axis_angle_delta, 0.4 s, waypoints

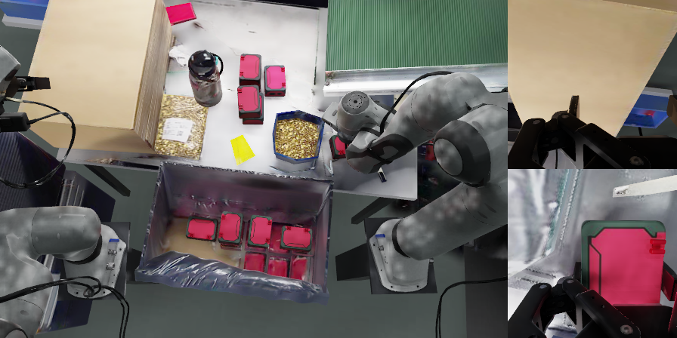R 321 -339 26, 2 -18 -98, -99 -12 0, 74. L 353 533 401, 48 0 -88, -1 100 -1, 88. Camera -150 1 1292, 30 -2 -96, -2 -100 1

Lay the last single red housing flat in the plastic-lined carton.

right position: -0.1 0.4 3.0; rotation: 0.76 0.29 0.58 0.1; gripper: 3.1
left gripper: 8.8
